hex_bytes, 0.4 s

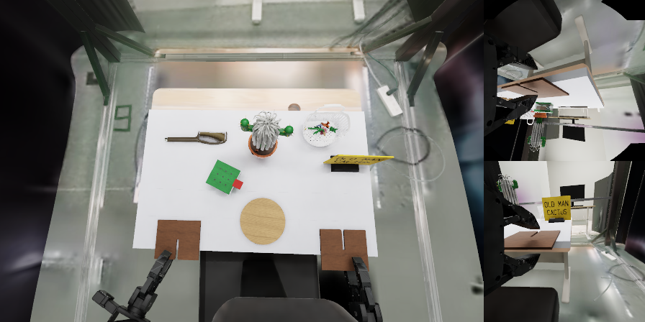R 326 728 -188, 2 40 92, -1 92 -40, 59. L -265 730 -173, 37 41 84, 16 -91 37, 61. Camera 729, -3 98 19, 100 3 0

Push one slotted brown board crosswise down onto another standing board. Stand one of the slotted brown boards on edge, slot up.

8047FF803800800800EB48057FF7FC800800800EC6
